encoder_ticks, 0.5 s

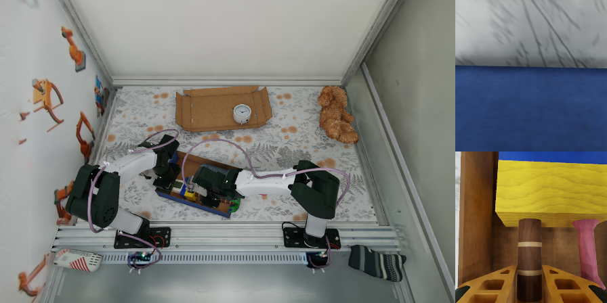R joints 72 103 63 -24 1 -5, 142 78 50, 16 41 -90, 96 -27 5, 16. L joints -23 85 45 -51 5 -94, 200 216 25, -4 -9 -100, 96 -29 -2, 49. Camera -179 -1 946, 50 0 -87, 0 -100 0
2863,3218,2768,1773,2056,1992,16,1789,3019,2562,1466,2100,983,49

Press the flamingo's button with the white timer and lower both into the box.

2868,3220,2779,1838,2058,1983,0,1795,3029,2551,1468,2165,1003,4
